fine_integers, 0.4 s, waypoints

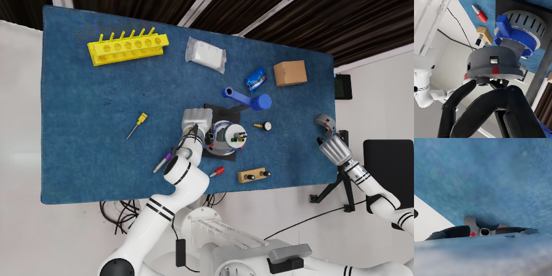R 396 -433 92, 23 -42 -88, 62 76 -20, 32, tips -11 96 120, -29 122 146, -26 72 85, -38 80 64, -56 81 57. L 403 131 176, -41 -83 -37, 87 -24 -42, 20, tips 22 97 109, 48 121 135, 41 79 83, 54 82 67, 68 86 54. Camera 345 507 967, 6 -42 -91, -1 -91 42
39551,-43307,9183,8631,26018,-4701,3179,-1118,9591,12030,-2861,12190,14589,-2584,7158,8537,-3762,7994,6440,-5571,8101,5697,40302,13051,17560,16443,16623,-15080,2026,2202,9710,10890,4752,12056,13544,4059,7926,8304,5373,8198,6689,6802,8560,5416

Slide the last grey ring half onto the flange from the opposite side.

40149,-46409,7619,9364,25282,-6045,3790,-1118,9592,12030,-2861,12170,14584,-2584,7158,8537,-3761,7995,6438,-5571,8101,5697,40454,11216,15571,20630,14553,-10549,0,2204,9708,10896,4745,11991,13525,4059,7926,8304,5373,8198,6689,6803,8560,5418
